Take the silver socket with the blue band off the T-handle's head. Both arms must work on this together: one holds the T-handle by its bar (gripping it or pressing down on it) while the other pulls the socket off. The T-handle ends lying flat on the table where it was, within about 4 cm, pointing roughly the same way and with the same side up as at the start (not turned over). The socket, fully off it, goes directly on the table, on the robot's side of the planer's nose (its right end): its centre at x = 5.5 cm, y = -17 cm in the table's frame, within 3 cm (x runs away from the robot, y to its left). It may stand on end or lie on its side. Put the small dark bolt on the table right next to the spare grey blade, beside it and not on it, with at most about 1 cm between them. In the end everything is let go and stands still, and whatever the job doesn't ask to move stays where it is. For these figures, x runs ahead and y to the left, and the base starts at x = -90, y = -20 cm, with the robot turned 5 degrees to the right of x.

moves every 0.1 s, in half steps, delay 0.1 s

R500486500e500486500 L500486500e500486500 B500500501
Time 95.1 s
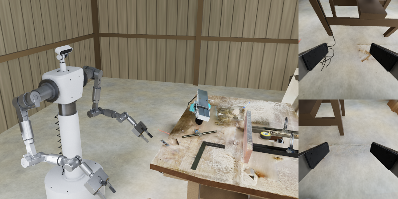C520 R439798607566571476465501406094e311751649 L502803808570566473466498406094e373753862 E500528

R492482496e497472499 L502474506e503472501
R492474496e497464499 L502468506e503464501
R495470498e498464501 L501466504e503464501
R495472498e498464501 L501466504e503464501
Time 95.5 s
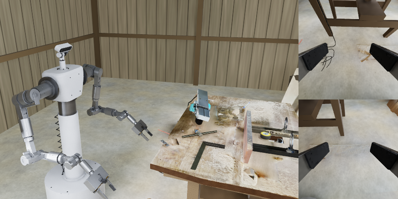C520 R439792607566571476465501406094e311745649 L502797808570566473466498406094e373748862 E500528

R495470498e497464499 L501466504e503464501
R493470498e497464499 L501466504e503464501
R495470498e498464501 L501466504e503464501
R495472498e500464500 L501466504e503464501
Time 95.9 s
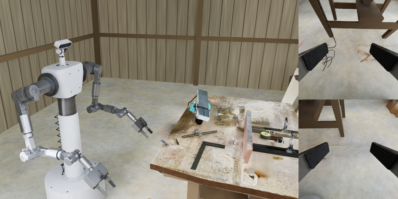C520 R439786607566571476465501406094e311739649 L502791808570566473466498406094e373741862 E500528

R495470498e499464498 L501464504e503464501
R495470498e499464498 L501464502e501464502
R494472496e498464501 L501466502e500464500
R495470498e498464501 L501466502e500464500
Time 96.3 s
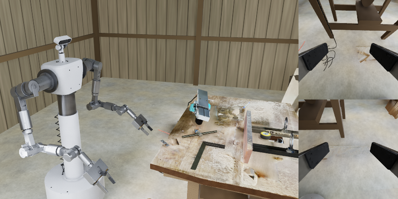C520 R439779607566571476465501406094e311732649 L502784808570566473466498406094e373734862 E500528

R495470498e497464499 L501464502e500464500
R495470498e497464499 L501464502e501464502
R495470498e498466501 L500466500e501464502
R495472498e498466501 L500466500e500464500
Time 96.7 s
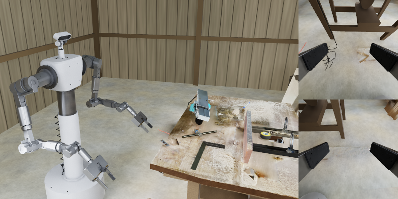C520 R439772607566571476465501406094e311724649 L502776808570566473466498406094e373727862 E500528

R495472498e497464499 L501464502e500464500
R495470498e497464499 L501464502e500464500
R495470498e498464501 L500464500e500464500
R495470498e498464501 L500466500e501464502
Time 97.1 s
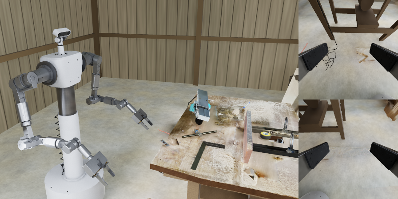C520 R439765607566571476465501406094e311718649 L502770808570566473465498406094e373720862 E500528

R495470498e497464499 L501466502e501464502
R495470498e497464499 L501464502e500464500
R495470498e498464501 L501464502e500464500
R495470498e498464501 L501466502e500464500
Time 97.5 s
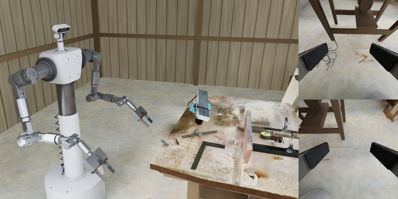C520 R439757607566571476465501406094e311710649 L501762808570566473465498406094e373713862 E500528

R495470498e498466501 L501466502e500464500
R494470496e497466499 L500464500e501464502
R494470496e497464499 L500464500e501464502
R495470498e498464501 L499466503e500464500
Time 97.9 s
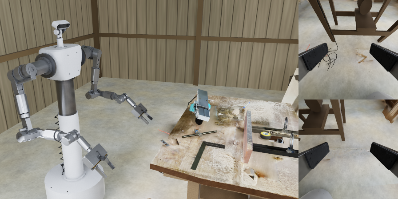C520 R439751607566571476465501406094e311704649 L501756808570566473465498406094e373707862 E500528

R495470498e498464501 L499466503e500464500
R495472498e497464499 L500464500e500464500
R495470498e497464499 L501464502e502464499
R495470498e498464501 L501466502e500464500
